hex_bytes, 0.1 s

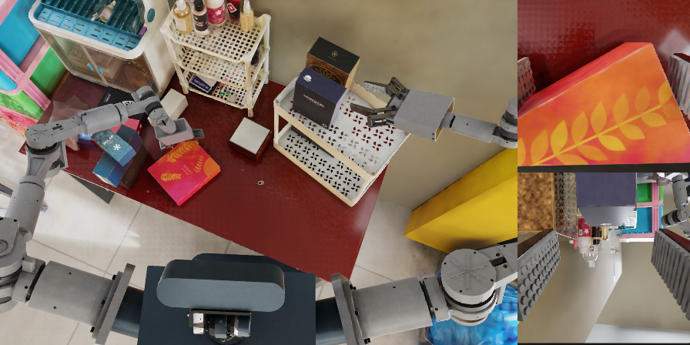R 246 872 498, -78 37 50, -54 -1 -84, 61. L -249 1315 565, 6 98 17, 96 -10 25, 79. Camera 1334, 0 94 33, 100 0 0

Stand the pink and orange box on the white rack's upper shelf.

80080080080080080036E7AC8127F97FE7FD809001
